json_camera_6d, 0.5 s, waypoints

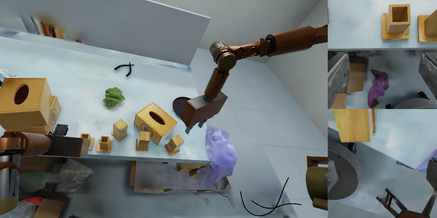R 119 73 611, -17 71 68, 82 -28 50, 61. L -302 111 485, -25 21 95, 97 13 22, 50. Base. Head -27 53. Camera 642, 26 -63 -74
{"right": {"position": [0.119, 0.073, 0.611], "rotation": [-0.547, -0.646, 0.532, 0.819, -0.281, 0.500], "gripper": 0.061}, "left": {"position": [-0.302, 0.111, 0.485], "rotation": [0.081, -0.968, 0.238, 0.966, 0.135, 0.221], "gripper": 0.050}, "base": [0.000, 0.000, 0.000], "head": [-0.477, 0.920]}

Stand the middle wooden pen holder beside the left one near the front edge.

{"right": {"position": [0.120, 0.075, 0.611], "rotation": [-0.551, -0.642, 0.533, 0.816, -0.283, 0.504], "gripper": 0.060}, "left": {"position": [-0.320, 0.114, 0.467], "rotation": [0.083, -0.973, 0.217, 0.967, 0.132, 0.220], "gripper": 0.049}, "base": [0.000, 0.000, 0.000], "head": [-0.475, 0.919]}
